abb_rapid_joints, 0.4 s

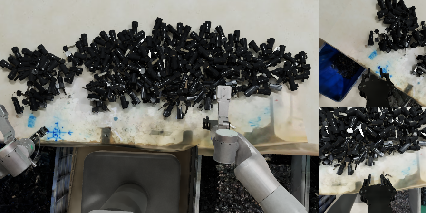R joints 34 77 -55 -121 125 37 -57, 358 -326 55, 33 -2 -94, -5 -100 0, 40. L joints -66 78 92 -134 -145 -11 73, 300 279 51, 27 10 -96, 59 -80 8, 38. Camera 299 -151 1292, 8 1 -100, 2 -100 -1
T_ROB_R: MoveAbsJ [34.2,77.2,-55.0,-120.5,124.7,37.4,-56.5], vmax, fine, tool0;
T_ROB_R: g_MoveTo 39.7;
T_ROB_L: MoveAbsJ [-66.0,78.4,91.6,-133.7,-144.9,-10.6,72.7], vmax, fine, tool0;
T_ROB_L: g_MoveTo 38.5;

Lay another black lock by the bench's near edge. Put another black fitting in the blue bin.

T_ROB_R: MoveAbsJ [35.3,74.8,-54.8,-119.1,125.3,38.3,-58.1], vmax, fine, tool0;
T_ROB_R: g_MoveTo 40.0;
T_ROB_L: MoveAbsJ [-66.4,67.0,91.7,-133.6,-142.3,-16.1,78.2], vmax, fine, tool0;
T_ROB_L: g_MoveTo 39.1;
